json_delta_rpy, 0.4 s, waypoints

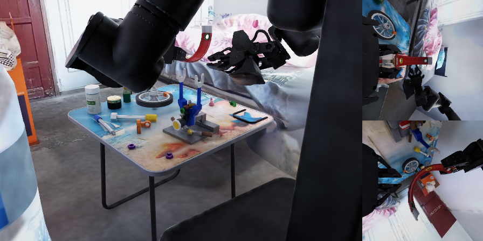R 396 -143 201, 93 29 -22, 34 -54 77, 17. L 401 11 247, 9 -94 -32, -99 -12 7, 41. Camera -349 657 461, 69 -61 -40, -66 -75 0

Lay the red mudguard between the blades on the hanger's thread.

{"right": {"rotation": {"roll": 0.1, "pitch": 0.0, "yaw": 0.0}}, "left": {"position": {"x": -48.6, "y": 37.9, "z": -12.8}, "rotation": {"roll": -11.4, "pitch": -4.4, "yaw": -2.3}, "grip": 0.00}}
